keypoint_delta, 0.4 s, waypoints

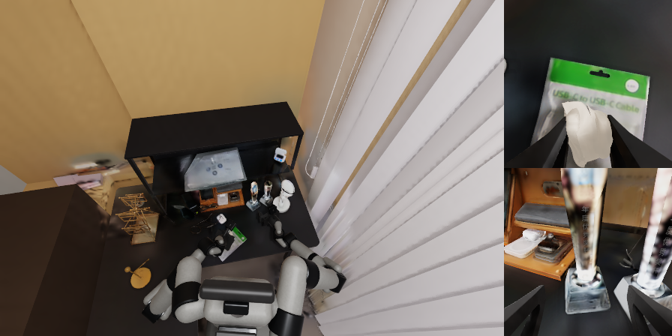R 84 1101 598, -54 13 83, 84 1 55, 68. L -92 1153 446, 36 78 51, 82 0 -57, 31. Camera 1199, 2 78 63, 100 -2 0

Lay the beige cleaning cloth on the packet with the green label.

R501500500499502498498500499 L487510491477501516529500481
